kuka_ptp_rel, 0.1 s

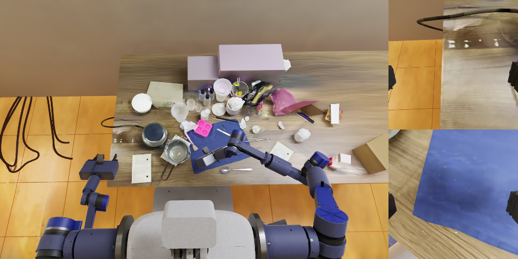R joints -53 72 29 -105 45 83 39, 360 -63 58, 11 37 -92, 48 -83 -28, 82. L joints 108 89 -75 -128 16 61 -13, 371 418 111, 77 -1 -64, -2 -100 -1, 82. Camera 57 -12 1310, 35 0 -94, -2 -100 0

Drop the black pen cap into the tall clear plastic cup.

R: PTP_REL {A1 3.18, A2 0.06, A3 -3.36, A4 1.27, A5 1.06, A6 1.77, A7 2.05}
